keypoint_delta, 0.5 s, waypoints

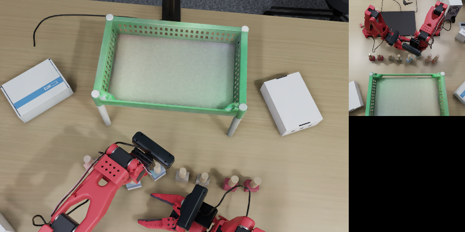R -33 800 110, -81 36 47, 49 -4 87, 53. L -70 760 161, -1 100 0, -92 -1 -38, 14. Camera 831, 2 93 36, 100 -2 0

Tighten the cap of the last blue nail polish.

R450500517496497486494496497 L501505528521501498482500505
